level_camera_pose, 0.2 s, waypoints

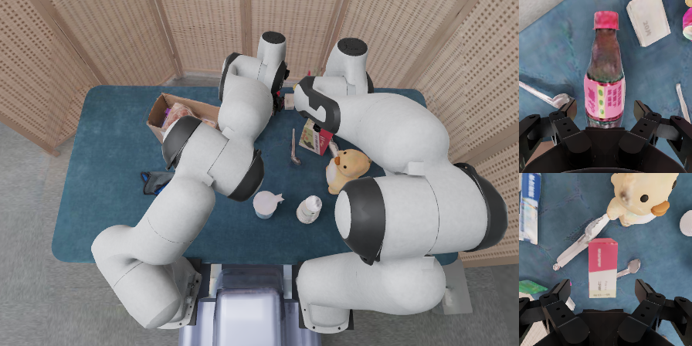R 218 877 514, 0 100 0, -48 0 -88, 85. L 26 1011 639, -6 99 -10, 87 0 -49, 77. Camera 1081, 1 94 35, 100 -1 0
R555719379500600500452500412085 L507753410494599490587500451077

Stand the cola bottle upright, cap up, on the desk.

L506757409494599490587500451077
